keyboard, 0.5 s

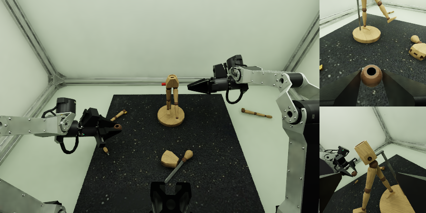R 112 399 500, -99 15 5, 13 53 84, 87. L -180 499 378, 74 54 40, 48 -2 -88, 31. Camera 591, -2 71 70, 100 3 0

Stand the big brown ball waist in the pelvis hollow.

R> a6 r18 w2 i12 q3 l5 L> d44 r53 w25 e2 x11
